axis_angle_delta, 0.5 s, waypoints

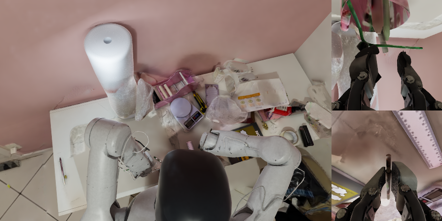R 360 -170 53, 4 -4 -100, 28 96 -3, 8. L 331 260 162, 48 44 -76, -63 77 5, 27. Camera 66 53 1303, 38 1 -92, 8 -100 2

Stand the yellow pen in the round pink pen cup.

right position: -2.2 10.5 8.3; rotation: 0.23 0.52 -0.82 32.1; gripper: 0.0
left position: -3.9 9.1 -0.5; rotation: -0.65 0.76 0.00 37.0; gripper: 3.4
